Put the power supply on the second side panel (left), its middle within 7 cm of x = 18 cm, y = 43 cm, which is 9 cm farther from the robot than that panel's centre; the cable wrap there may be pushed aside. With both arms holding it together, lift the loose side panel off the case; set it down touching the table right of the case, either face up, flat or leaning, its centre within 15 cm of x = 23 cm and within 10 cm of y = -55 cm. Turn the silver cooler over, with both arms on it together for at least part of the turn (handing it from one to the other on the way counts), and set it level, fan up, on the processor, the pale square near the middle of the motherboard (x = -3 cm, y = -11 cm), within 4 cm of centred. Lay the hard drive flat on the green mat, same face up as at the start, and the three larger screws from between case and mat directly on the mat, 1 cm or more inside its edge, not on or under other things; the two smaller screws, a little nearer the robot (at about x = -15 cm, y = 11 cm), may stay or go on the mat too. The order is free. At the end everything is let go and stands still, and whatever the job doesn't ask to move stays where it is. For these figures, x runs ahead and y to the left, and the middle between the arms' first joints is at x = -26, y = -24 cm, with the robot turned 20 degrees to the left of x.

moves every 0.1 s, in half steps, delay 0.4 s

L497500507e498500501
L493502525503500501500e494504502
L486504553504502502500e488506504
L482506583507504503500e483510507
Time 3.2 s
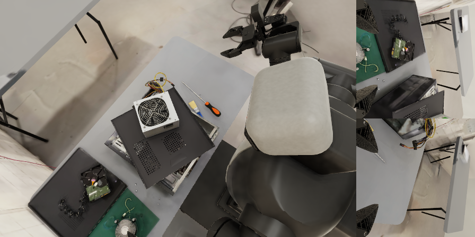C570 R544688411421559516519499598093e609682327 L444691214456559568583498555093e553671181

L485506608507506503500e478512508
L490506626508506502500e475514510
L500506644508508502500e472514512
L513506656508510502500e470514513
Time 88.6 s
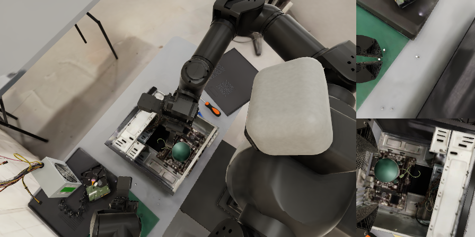C570 R494689305492600503534500594092e548612373 L447744237501599514600500493005e477631171

L502514499
L501506502500500500519
L499502498500500500519
L499502498500500500515
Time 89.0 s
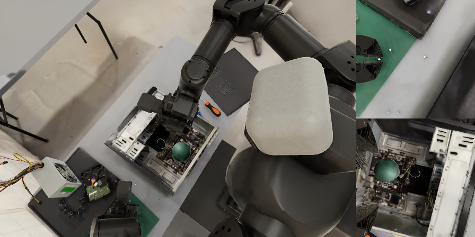C570 R494689305492600503534500594092e548612373 L446747234501599514600500493005e478631170

L499502498500500500506
hold
hold
hold
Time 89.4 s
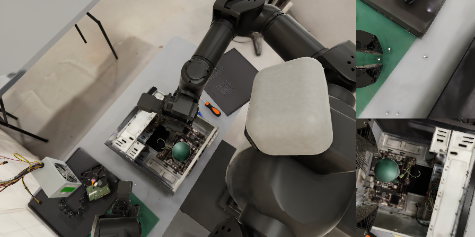C570 R494689305492600503534500594092e548612373 L447748234501599514600500493019e478631170

L502490499
L500480500
L500472522
L496468544
L500478542
L498488521
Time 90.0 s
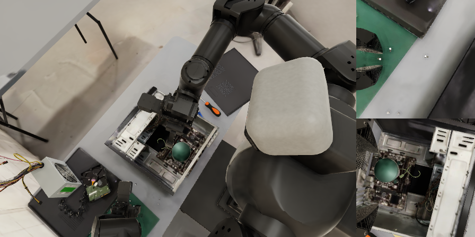C570 R494689305492600503534500594092e548612373 L447747233502599514600499493022e478631170

L499496503
hold
hold
hold
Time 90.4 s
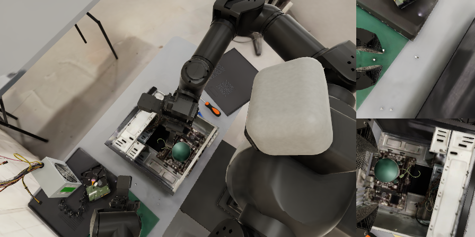C570 R494689305492600503534500594092e548612373 L447743238501599514600500493022e477632172

hold
L500504524e493516517
L499514576e477544555
L505516623e462560589
L506506615e466544584
L501500558e482518544
L496502512
L499504498
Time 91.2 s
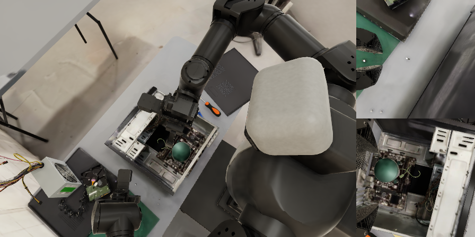C570 R494689305492600503534500594092e548612373 L447744247501599513600500494022e474636177

hold
hold
hold
hold
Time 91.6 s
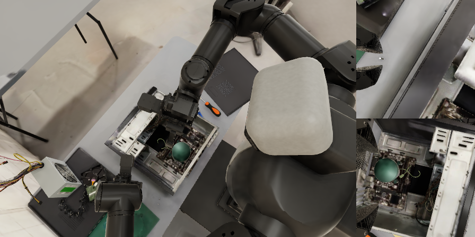C570 R494689305492600503534500594092e548612373 L447744258501599514600500493022e471640186

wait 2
L499508498
L496518498
L499520498
L503518498
L504512499
L502510499
L503506501500502500479
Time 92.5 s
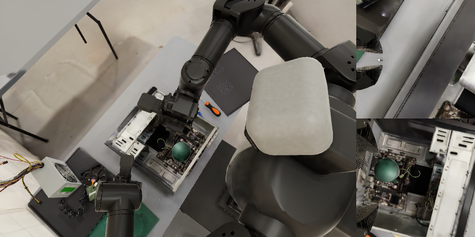C570 R494689305492600503534500594092e548612373 L446746258501599514600500493022e471641187

L503502501500500500479
L503500501499500498486
hold
hold
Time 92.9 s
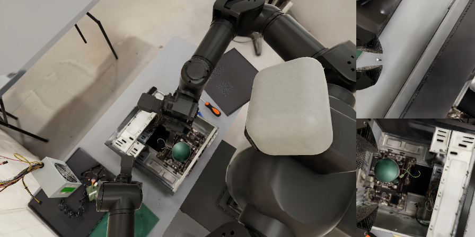C570 R494689305492600503534500594092e548612373 L446749258501599514600500493019e471642187

hold
L502490499
L502480499
L497458461
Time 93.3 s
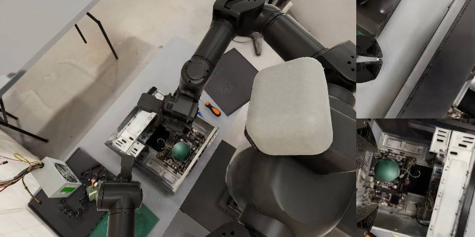C570 R494689305492600503534500594092e548612373 L447749258501599514600500493005e471642187

L493442422
L489462435
L498486477
L507498503
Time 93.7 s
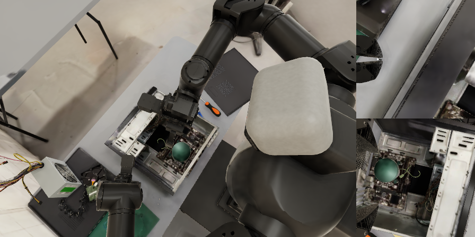C570 R494689305492600503534500594092e548612373 L447746257502599514600499492005e471641186

hold
hold
hold
L499504488
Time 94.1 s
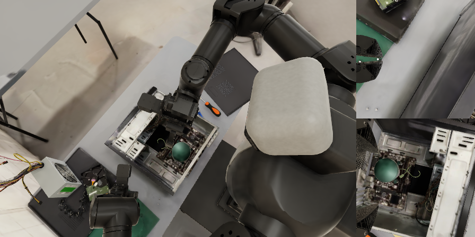C570 R494689305492600503534500594092e548612373 L446740248501599513600500493005e473634178

L498508477
L499510467
L501510466
L499510467
L497512468
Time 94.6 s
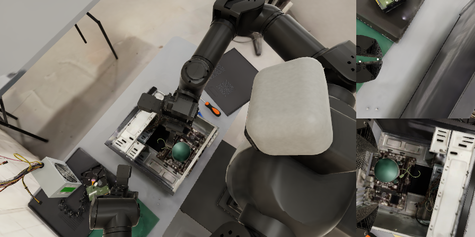C570 R494689305492600503534500594092e548612373 L446740247501599514600500493005e473633177

L498510470
L501510470
L500510468
L499512467
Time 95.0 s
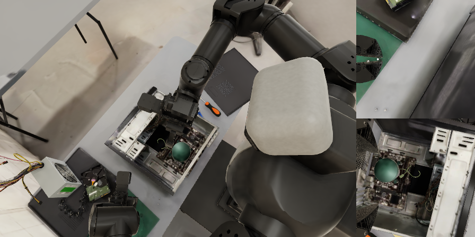C570 R494689305492600503534500594092e548612373 L446742241501599514600500492005e475631174

L498512465
L499510467
L498510465
L497510471
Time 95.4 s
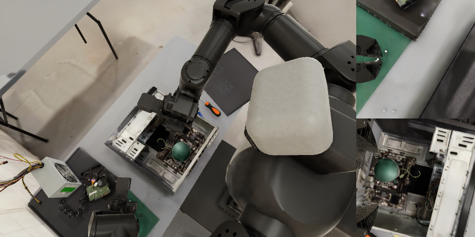C570 R494689305492600503534500594092e548612373 L446744236502599514600499492005e476629171

L499514481
L500520493
L501514497500500500519
L503506501500500500519
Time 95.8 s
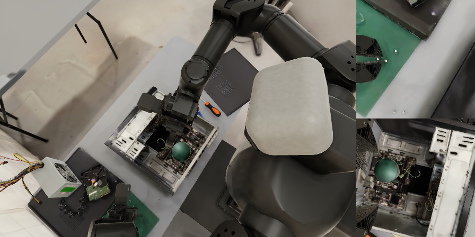C570 R494689305492600503534500594092e548612373 L446745230502599514600499492005e477627169

L500502500500500500515
L500502500500500500506
hold
hold
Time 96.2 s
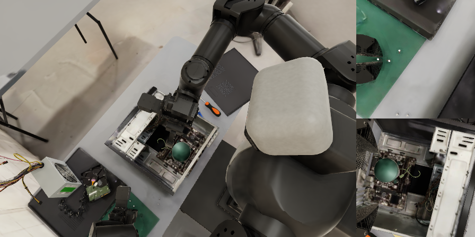C570 R494689305492600503534500594092e548612373 L446748229501599514600500493012e478627169

hold
L500490500
L500480500
L464458522500500500535
L430442546501500502535
L406434565503500505527
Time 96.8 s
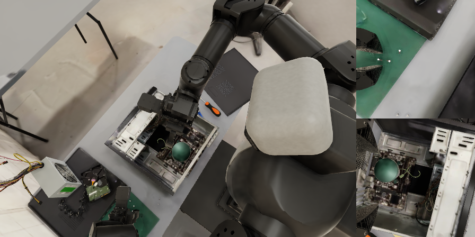C570 R494689305492600503534500594092e548612373 L446748229501599514600500493022e478627169

L410436563502500503510
L411436564
L411434564
L445458540
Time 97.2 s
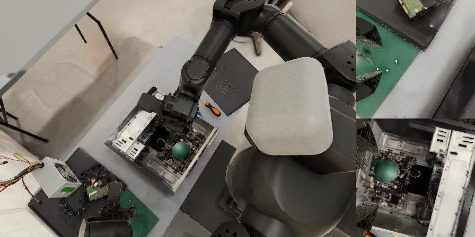C570 R494689305492600503534500594092e548612373 L438740233502599513600499492050e475627171

L479486515
hold
hold
hold
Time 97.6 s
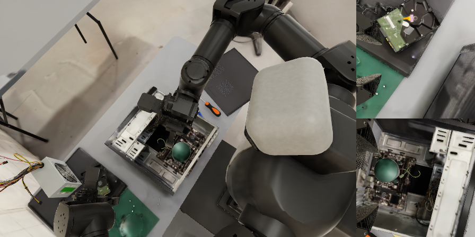C570 R494689305492600503534500594092e548612373 L422728244501599514600500492056e470630180

hold
L499502506502498499500e496502505
L493512515503494498500e491506516
L484524530507488495500e486512532
L476532546508482494500e480518548
L467536557508478494500e476520560
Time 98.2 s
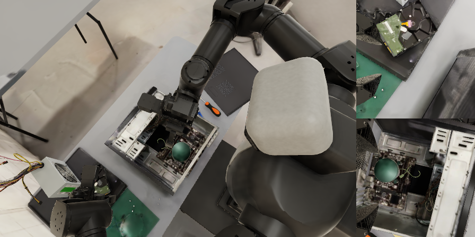C570 R494689305492600503534500594092e548612373 L421728245501599514600500493056e469630182

L458536566509474496500e475518573
L450532571511472498500e475512580
L441524573510470500500e477506586
L432512571508468504500e479500590
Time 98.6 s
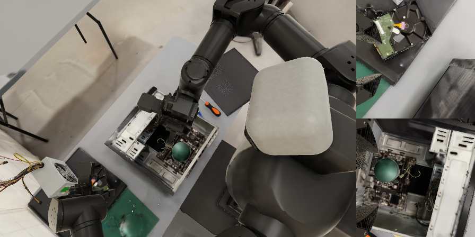C570 R494689305492600503534500594092e548612373 L418733252503598519600496503056e466632188

L427500567507468507500e482494590
L426490561506470508500e486490585
L428482550502472511500e491488579
L436476542502476511500e496486564
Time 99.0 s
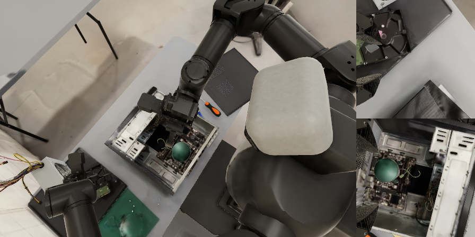C570 R494689305492600503534500594092e548612373 L408739267500596527597493523056e462635204

L451476531504482509500e499488547
L467484516502490506500e499492527
L485494503e500498514
L496498501
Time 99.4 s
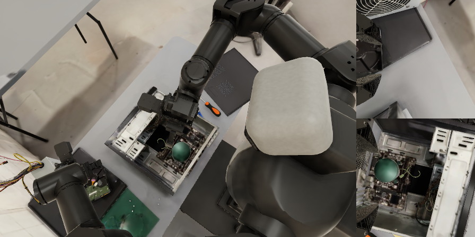C570 R494689305492600503534500594092e548612373 L394737279489595530590497543056e459633219

hold
hold
hold
L497512499500500500495
